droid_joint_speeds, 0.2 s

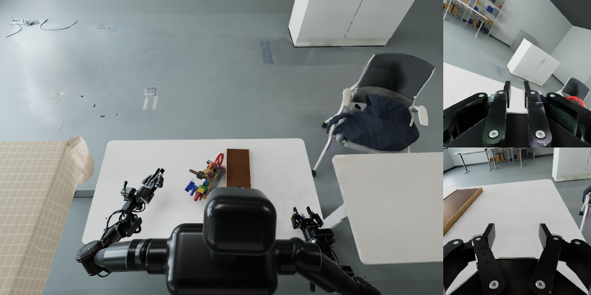R joints -31 -43 61 84 -118 -44 8, 280 -391 91, 96 13 -25, 11 -99 -12, 65. L joints -3 43 -49 -79 85 24 -27, 435 304 158, 93 -37 -5, -28 -79 55, 21. Camera -134 13 1267, 54 -1 -84, 1 -100 2

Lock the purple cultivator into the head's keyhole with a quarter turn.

[-0.33, 0.72, 0.63, -0.59, -0.54, 0.00, 0.44, 0.26, -0.23, -0.12, -0.06, 0.39, 0.00, 0.01, -0.07, 0.76]
